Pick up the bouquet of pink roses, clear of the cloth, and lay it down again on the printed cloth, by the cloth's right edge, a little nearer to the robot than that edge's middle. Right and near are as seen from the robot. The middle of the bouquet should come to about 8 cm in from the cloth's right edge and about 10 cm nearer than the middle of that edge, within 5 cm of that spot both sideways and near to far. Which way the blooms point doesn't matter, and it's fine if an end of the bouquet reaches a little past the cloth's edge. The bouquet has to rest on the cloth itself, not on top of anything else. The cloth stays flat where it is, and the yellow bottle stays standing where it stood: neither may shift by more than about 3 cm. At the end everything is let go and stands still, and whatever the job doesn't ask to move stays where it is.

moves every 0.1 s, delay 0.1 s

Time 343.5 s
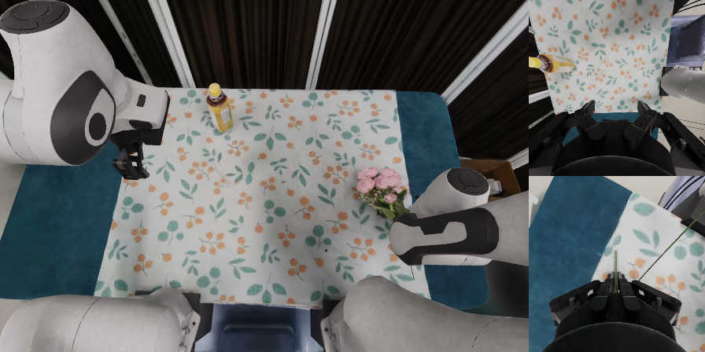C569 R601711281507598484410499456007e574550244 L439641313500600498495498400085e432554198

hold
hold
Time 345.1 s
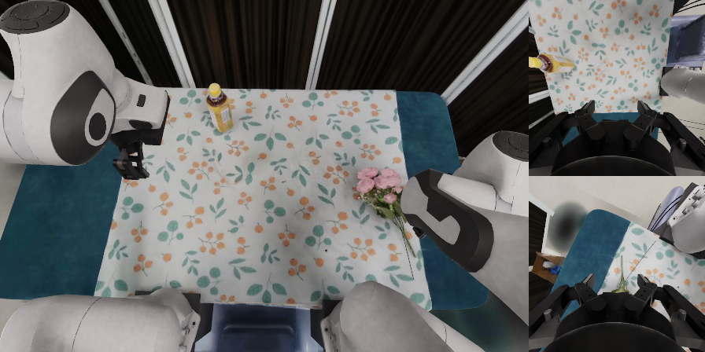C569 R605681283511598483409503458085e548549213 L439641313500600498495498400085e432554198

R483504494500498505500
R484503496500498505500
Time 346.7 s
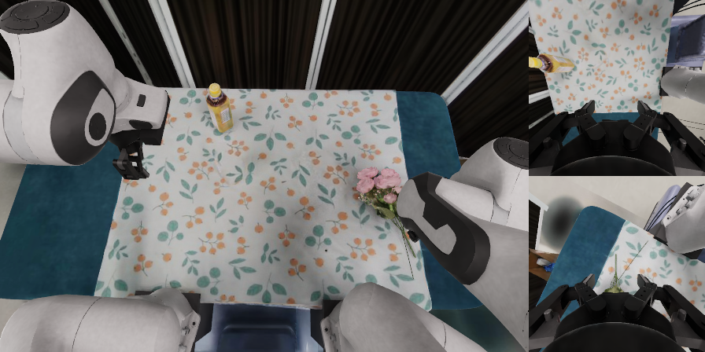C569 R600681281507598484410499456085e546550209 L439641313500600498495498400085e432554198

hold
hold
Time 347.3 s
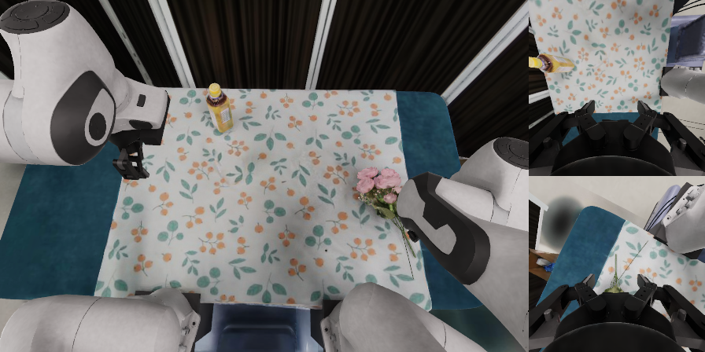C569 R600681281507598484410499456085e546550209 L439641313500600498495498400085e432554198

done
